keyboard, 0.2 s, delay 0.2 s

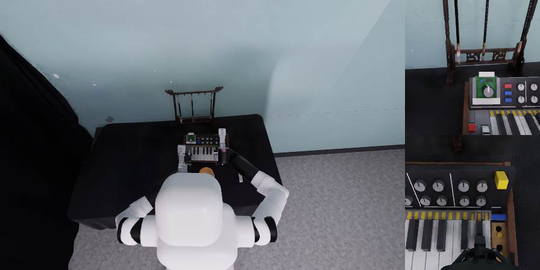R 104 1200 694, 1 81 58, 100 1 -2, 0. L -124 1184 672, 2 43 90, 100 0 -2, 0. Camera 1257, -1 82 57, 100 1 0

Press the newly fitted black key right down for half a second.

R> d4 f2 s19
